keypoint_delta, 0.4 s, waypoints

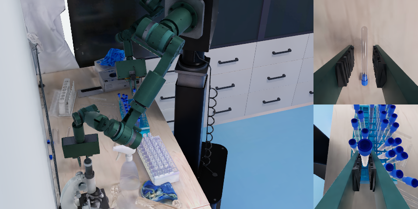R -115 1225 1707, 13 78 -62, -97 -2 -24, 11. L -323 1314 1300, -3 98 17, 98 0 19, 26. Base. Head 12 65. Camera 1352, 0 61 80, 100 0 0

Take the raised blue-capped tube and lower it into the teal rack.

R500536501498500499506500501 L501520499495500500504500501 E500500
